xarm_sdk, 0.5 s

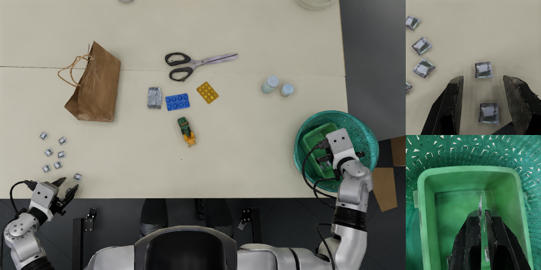R 269 -404 87, 59 -3 -81, 34 -90 28, 3. L 156 332 29, 67 -37 -64, -48 -88 0, 36. Camera 163 4 855, 17 -6 -98, 0 -100 6
right.set_servo_cartesian([269.1, -404.2, 87.5, 160.9, -31.4, 30.8])
right.set_gripper_position(34)
left.set_servo_cartesian([156.2, 331.7, 29.1, 179.7, -50.0, -28.2])
left.set_gripper_position(371)

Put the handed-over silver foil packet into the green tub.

right.set_servo_cartesian([266.7, -406.0, 53.0, 159.2, -24.7, 30.1])
right.set_gripper_position(0)
left.set_servo_cartesian([164.3, 323.6, 8.6, 179.1, -49.9, -28.0])
left.set_gripper_position(348)
